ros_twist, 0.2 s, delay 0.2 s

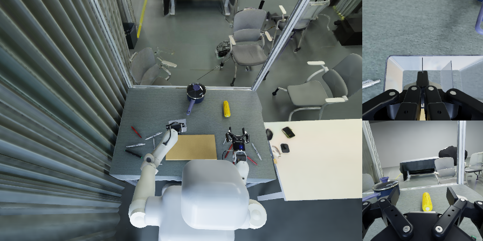R 509 -296 215, 100 -1 5, 0 -99 -12, 88. L 561 126 139, 57 8 -82, 15 -99 0, 3. Camera 2 47 1259, 47 3 -88, 3 -100 -2

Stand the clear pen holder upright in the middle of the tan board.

right_twist: {linear: {x: 0.000, y: 0.000, z: 0.000}, angular: {x: 0.00, y: 0.00, z: 0.00}}
right_gripper: {position: 0.088}
left_twist: {linear: {x: -0.106, y: -0.080, z: -0.001}, angular: {x: 0.03, y: -0.03, z: -0.08}}
left_gripper: {position: 0.000}
